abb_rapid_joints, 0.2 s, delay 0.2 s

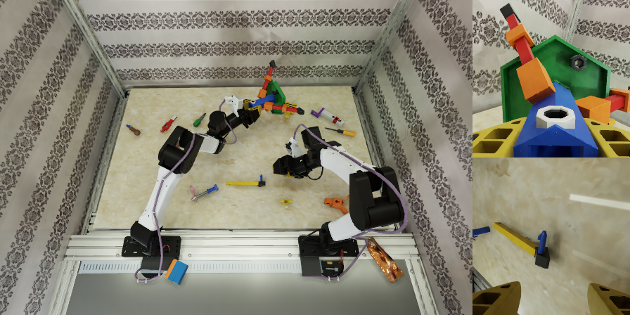R joints 11 86 46 -36 -36 12, 253 -157 81, 8 62 -78, 10 -79 -61, 49. L joints -26 146 89 71 28 -22, 519 -70 149, 53 -83 19, -84 -47 26, 38. Camera -173 -11 966, 49 2 -87, 0 -100 -2
T_ROB_R: MoveAbsJ [11.0,85.6,45.8,-35.6,-35.9,12.0], vmax, fine, tool0;
T_ROB_R: g_MoveTo 48.9;
T_ROB_L: MoveAbsJ [-26.4,146.2,88.8,70.5,27.9,-21.6], vmax, fine, tool0;
T_ROB_L: g_MoveTo 38.0;

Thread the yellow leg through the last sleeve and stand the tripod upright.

T_ROB_R: MoveAbsJ [8.8,85.3,40.7,-33.2,-45.1,18.2], vmax, fine, tool0;
T_ROB_R: g_MoveTo 49.3;
T_ROB_L: g_MoveTo 0.0;
